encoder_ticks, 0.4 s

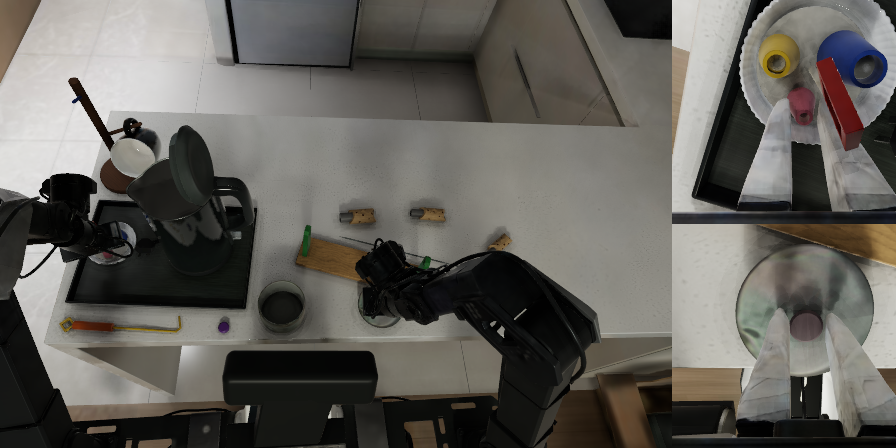R joints 36 113 -41 2 -11 33, 272 -176 52, 31 1 -95, 2 -100 -1, 21. L joints 6 126 -59 5 5 -13, 387 399 44, 29 12 -95, 36 -93 0, 16. Camera -5 -3 871, 48 -9 -87, -2 -100 9
2460,3338,1583,2067,1927,2426,21,2116,3476,1375,2101,2100,1903,16

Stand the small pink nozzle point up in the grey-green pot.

2460,3338,1583,2067,1927,2426,9,2116,3466,1368,2117,2100,1903,4
